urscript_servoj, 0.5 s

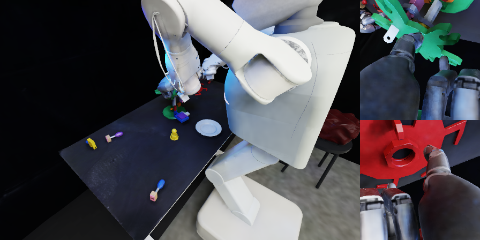R joints 98 -31 -56 59 -25 -23 -26, 606 -340 42, 21 15 -97, -59 81 0, 73, tips -57 -53 203, -56 -141 203, -26 -75 100, -5 -78 93, 13 -85 83. L joints 135 -23 -67 121 -19 -55 -22, 454 89 199, 28 -45 -85, 86 50 1, 43, tips -47 70 198, -46 122 199, -25 77 99, -4 79 94, 15 84 84. Camera -80 660 622, 51 -60 -62, -77 -64 0
servoj([1.7080, -0.5335, -0.9784, 1.0373, -0.4351, -0.3967, -0.4488]) # right
rq_move(62) # right
set_thumb([-0.057, -0.053, 0.203]) # right
set_index([-0.056, -0.141, 0.203]) # right
set_middle([-0.026, -0.075, 0.100]) # right
set_ring([-0.005, -0.078, 0.093]) # right
set_little([0.013, -0.085, 0.083]) # right
servoj([2.3489, -0.4012, -1.1752, 2.1088, -0.3294, -0.9655, -0.3767]) # left
rq_move(142) # left
set_thumb([-0.047, 0.070, 0.198]) # left
set_index([-0.046, 0.122, 0.199]) # left
set_middle([-0.025, 0.077, 0.099]) # left
set_ring([-0.004, 0.079, 0.094]) # left
set_little([0.015, 0.084, 0.084]) # left

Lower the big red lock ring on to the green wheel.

servoj([1.7007, -0.5119, -1.0158, 1.0242, -0.3881, -0.4092, -0.4215]) # right
rq_move(55) # right
set_thumb([-0.057, -0.054, 0.203]) # right
set_middle([-0.026, -0.076, 0.100]) # right
rq_move(135) # left
set_thumb([-0.047, 0.071, 0.198]) # left
set_index([-0.046, 0.121, 0.199]) # left
